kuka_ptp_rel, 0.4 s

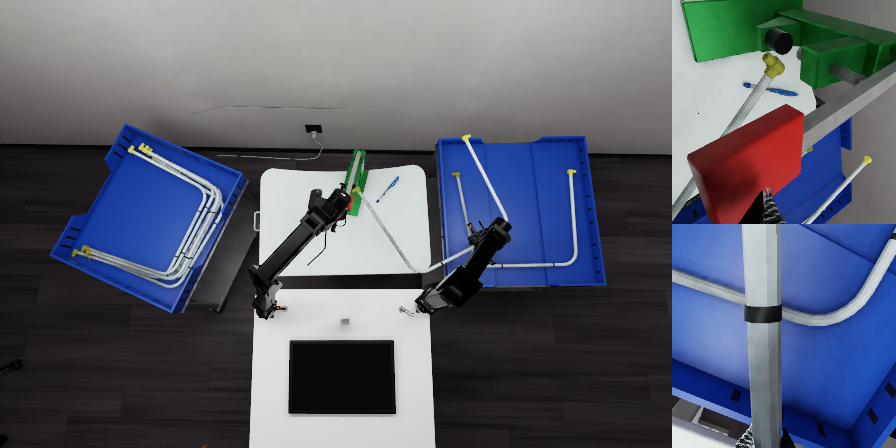R joints -43 94 64 -53 0 21, 217 -515 143, 5 -9 -100, -91 -42 -1, 13. L joints -45 103 113 -61 -7 -112, 357 -15 331, 44 -33 -83, 81 -25 53, 0. Camera 6 3 1712, 20 1 -98, -3 -100 -2

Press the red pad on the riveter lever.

R: PTP_REL {A1 4.23, A2 1.19, A3 1.78, A4 -0.58, A5 0.51, A6 4.23}
R: GRIP(0.0)
